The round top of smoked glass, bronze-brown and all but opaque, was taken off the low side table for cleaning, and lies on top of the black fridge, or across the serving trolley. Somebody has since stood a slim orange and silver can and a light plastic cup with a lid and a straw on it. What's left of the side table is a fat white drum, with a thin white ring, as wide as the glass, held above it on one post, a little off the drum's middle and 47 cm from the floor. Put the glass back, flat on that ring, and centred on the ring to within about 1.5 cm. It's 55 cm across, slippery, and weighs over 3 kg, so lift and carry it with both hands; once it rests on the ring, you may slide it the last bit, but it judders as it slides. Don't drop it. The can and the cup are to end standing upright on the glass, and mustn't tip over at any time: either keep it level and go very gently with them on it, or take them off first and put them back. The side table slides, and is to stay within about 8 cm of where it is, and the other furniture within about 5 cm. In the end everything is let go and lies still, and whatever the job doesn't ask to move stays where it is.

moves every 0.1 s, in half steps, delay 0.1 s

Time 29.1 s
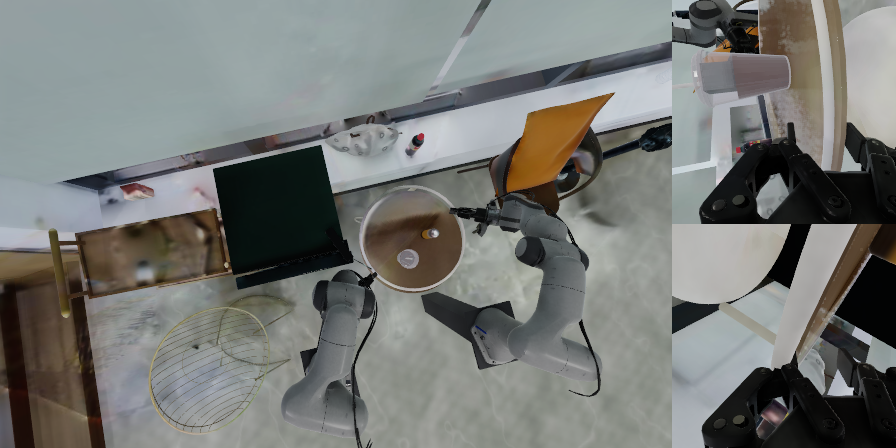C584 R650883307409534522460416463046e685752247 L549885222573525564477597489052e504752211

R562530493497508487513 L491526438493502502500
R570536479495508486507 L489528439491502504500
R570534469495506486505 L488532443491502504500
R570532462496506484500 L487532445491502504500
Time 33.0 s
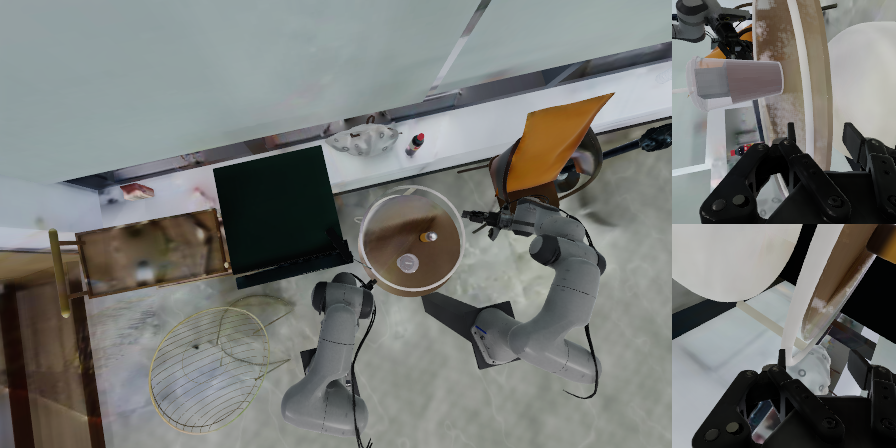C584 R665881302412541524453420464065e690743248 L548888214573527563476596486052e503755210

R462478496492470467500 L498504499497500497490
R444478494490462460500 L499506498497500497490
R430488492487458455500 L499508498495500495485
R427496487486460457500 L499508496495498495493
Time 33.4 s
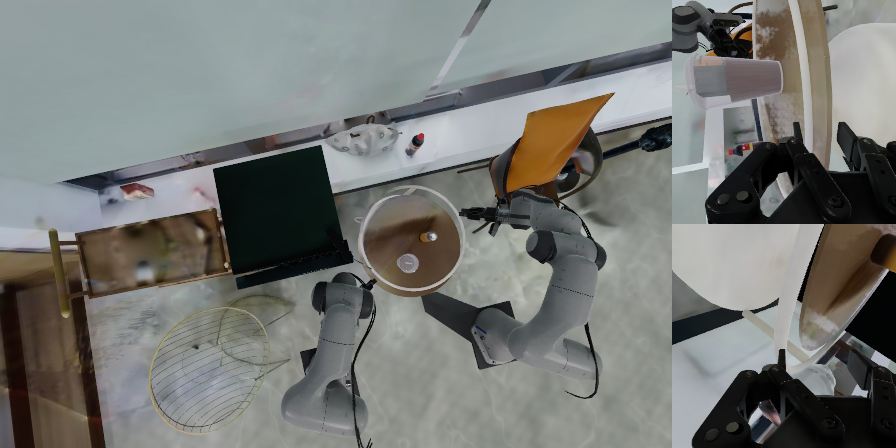C584 R658879304418556511445428458065e681735253 L548888214573528563477596484040e503755209

R446500486486470465500 L499508496497500495494
R459508483487474470500 L500508494499500498494
R475512483488478474500e453484506 L499508496499500498494
R485514486490480477500e464492503 L499508496499500498495
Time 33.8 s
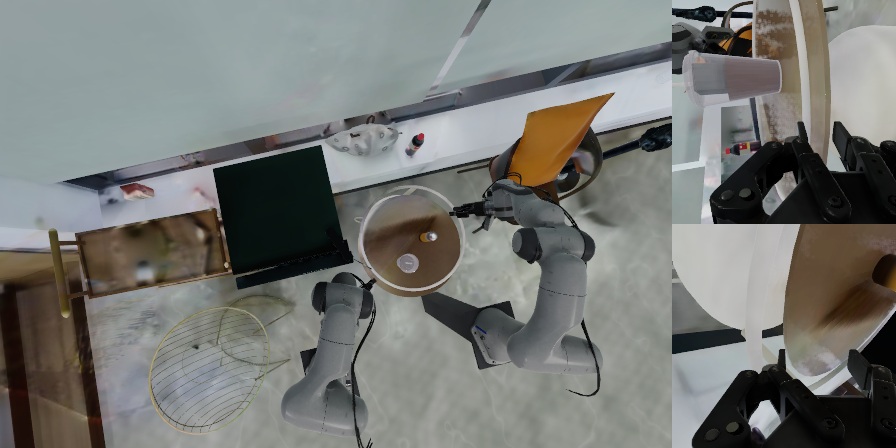C584 R648879303429570497440436452065e667729257 L548889214573528563478596483027e503755209

R488514491491484481500 L501506496
R491508496491490485500 L501506496
R493510496491490485500 L501506496499498496500
R495512497492488483500 L502506494
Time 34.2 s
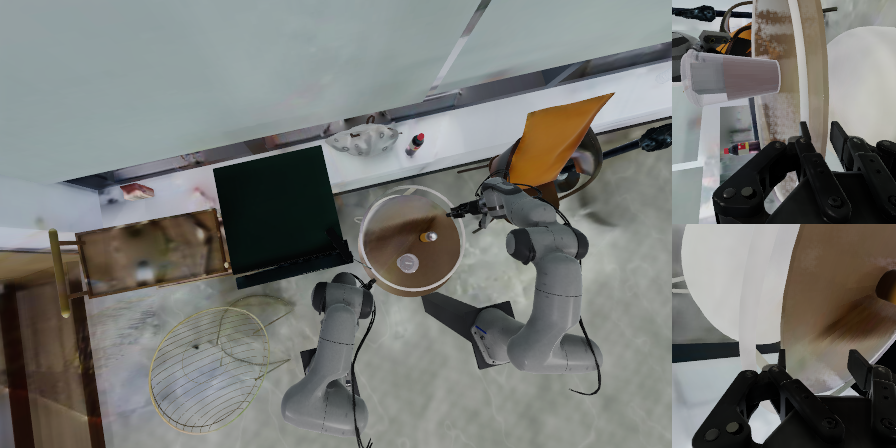C584 R646881303435575491438440449065e661728257 L548889214573528563478596482027e503756209

R494514498491486481500 L501504496
R492516500491486481500 L501502496
R493516502492488483500
R497518505494488484500 L502498501
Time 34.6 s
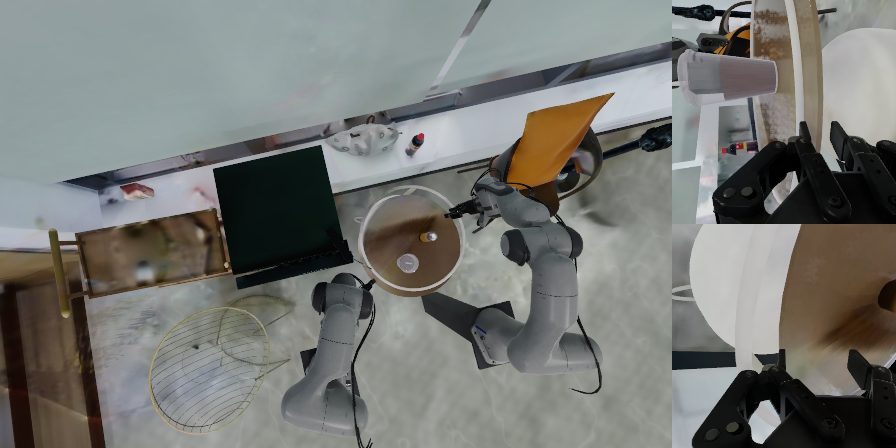C584 R645882302441579485438444446065e657728257 L548891213573528563479596481027e503757209

R502516507495492488500 L502498501499498496473
R506514508494496492500 L500496500499498496473
R508512508495498495500 L498496499501498498475
R508512508495500497500 L498498501501500498486
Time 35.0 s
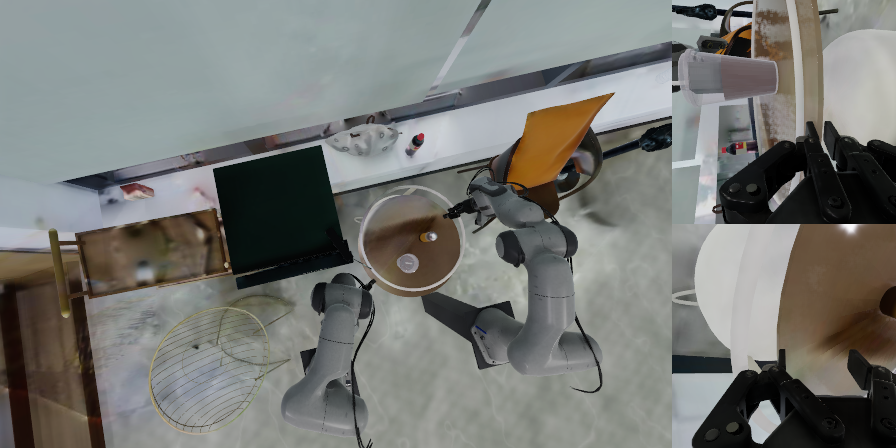C584 R644882301445581483437445444065e654727257 L549890213573527563480596481012e502757209

R506512508 L498500499500500500491
R504512507 L498500499500500500491
R502512507 L498500499500500500491
R500512506
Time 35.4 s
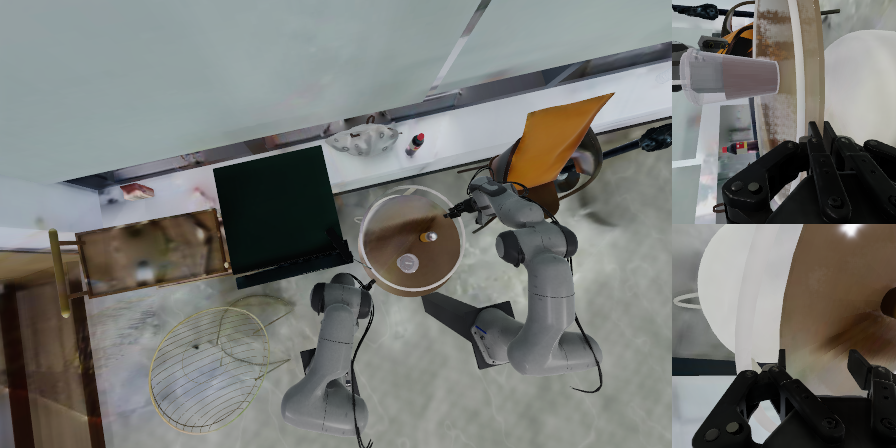C584 R645882302446582481436446445065e654728257 L549890213573527563481596481009e502758209

R499512502
R498508499
R498504499
hold
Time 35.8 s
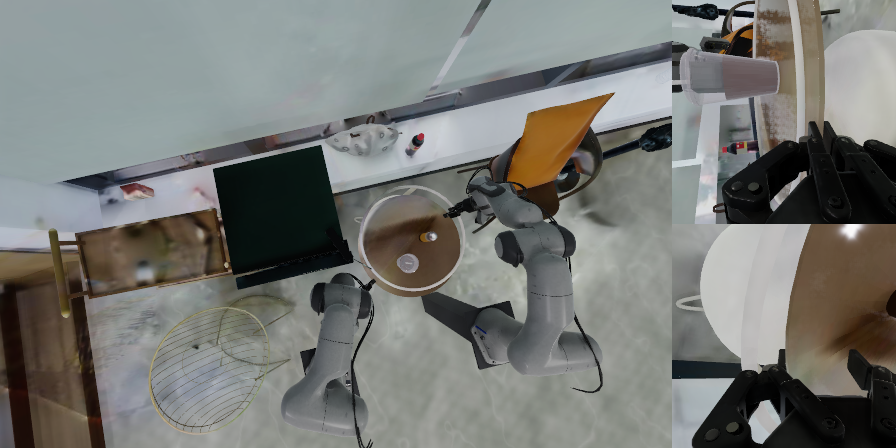C584 R646885302447582481436446446065e654730257 L549890213573527563481596481009e502758209

R496496501
R496494501
R496494499
R497494497
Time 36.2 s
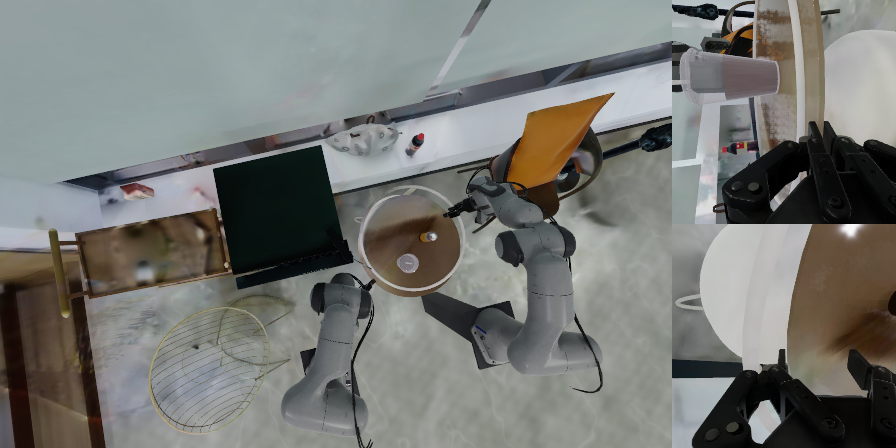C584 R645885303446582481436445446065e655730257 L549890213573527563481596481009e502758209

R499494498
R499494498
R501496498
R501496498
R501496498
R501496498
R501496498
R502496499
R502496499
R502496499
R499502498
R497508497
R491522494
R487532493
R487532493
R485540494
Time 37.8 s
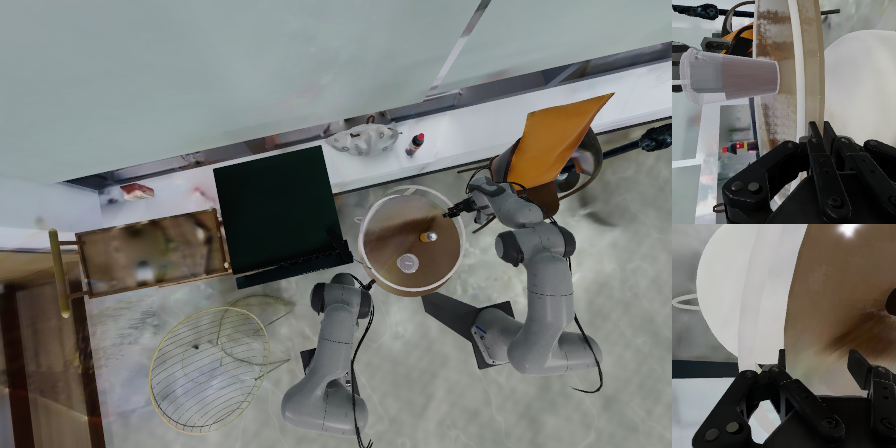C584 R644885302445581480437444446065e655731257 L549890213573527563481596481009e502758209

R484542498
R485544500
R487540503
R485544500
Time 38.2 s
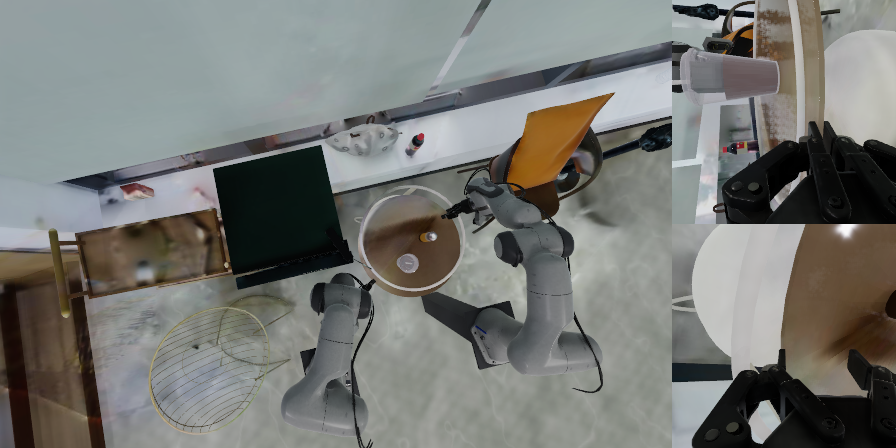C584 R643886301445581480437444446065e655732257 L549890213573527563481596481009e502758209

R482548497
R478552496
R478554496
R476556496e502546494
R474558495e502548492
R476558496
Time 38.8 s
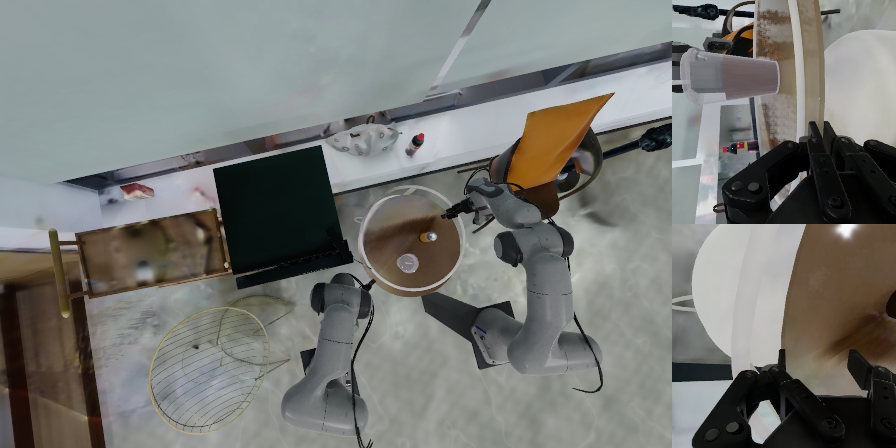C584 R643886301445581480438444446065e655732257 L548890213573527563481596481009e502758209

R478558496
R478560496503502495500
R478560496503502495500
R478560496503502495500
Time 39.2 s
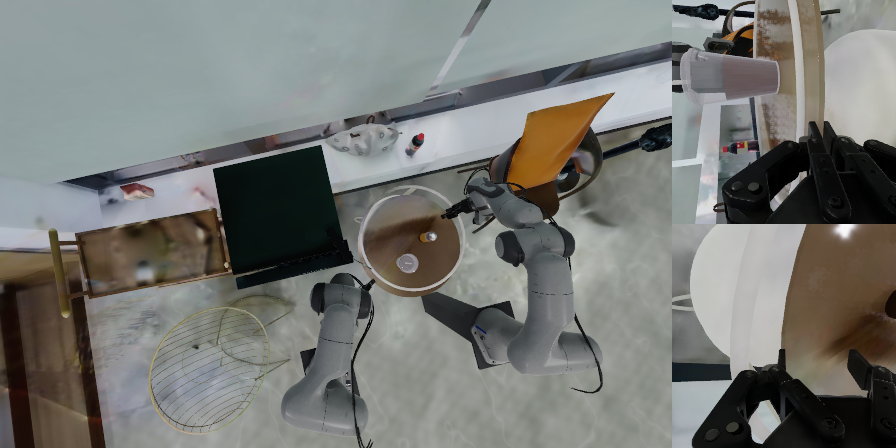C584 R643886301444580479438443446065e656732257 L548890213573527563481596481009e501758209

R478560496503502495500
R478560496503502495500
R478560496503502495500
R478560496503502495500
R478560496503502495500
R478560496503502495500
R478560496503502495500
R478560496503502495500
R500500500500500500500
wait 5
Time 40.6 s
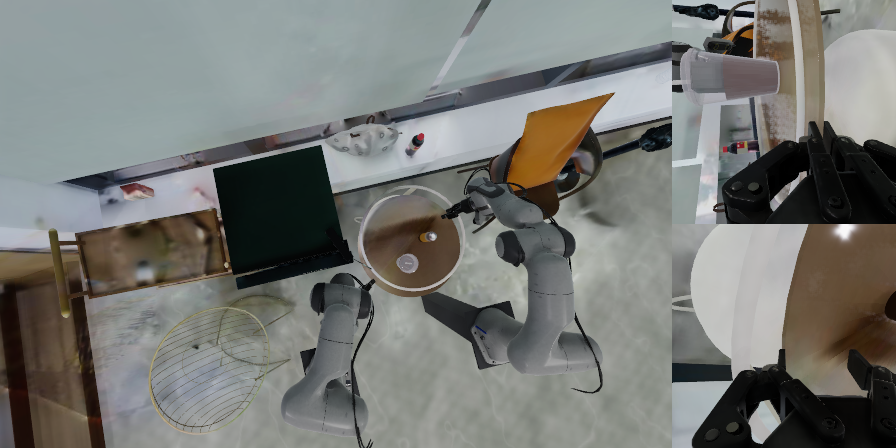C584 R643886301444580479438443446065e656732257 L548890213573527563481596481009e501758209

hold
hold
hold
hold
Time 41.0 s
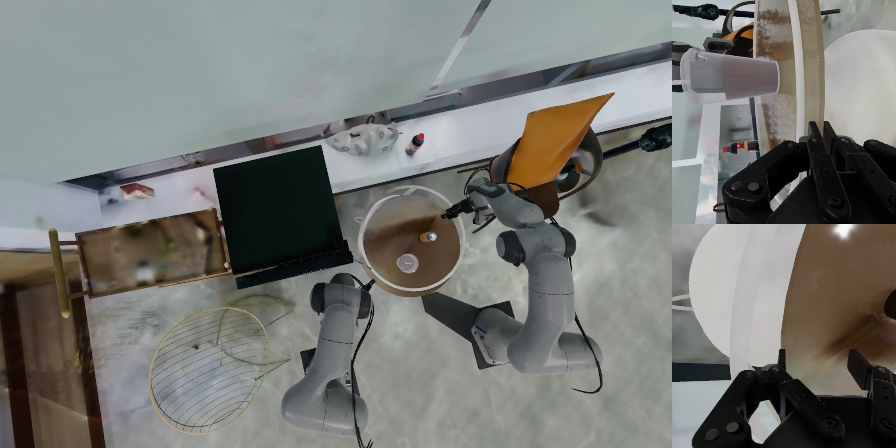C584 R642886301444580479438443446065e657732257 L548890213573527563481596481009e501758209

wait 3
R504504501
R505504503
R507504506503502497500
R510506509
R512506509503502495500
R510504509
R508504508
R507504506
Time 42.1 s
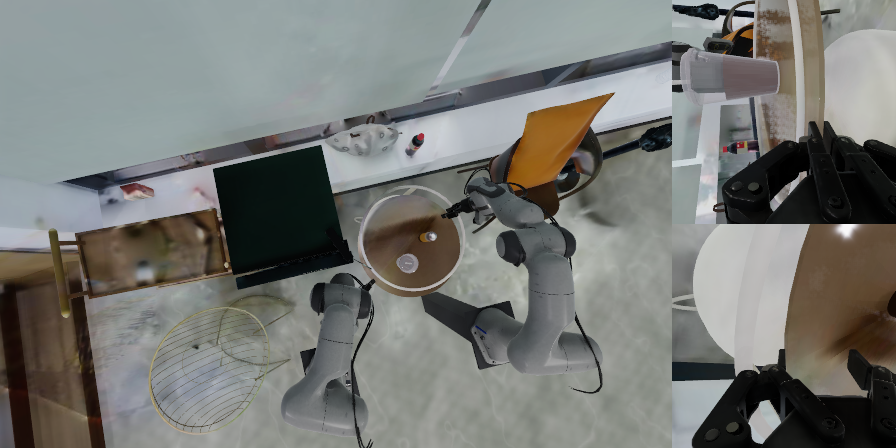C584 R643886302445581480437444446065e657732257 L548890213573527563481596481009e501758209

R505504505
R505504505
R505502505
R505502505
R503502503
hold
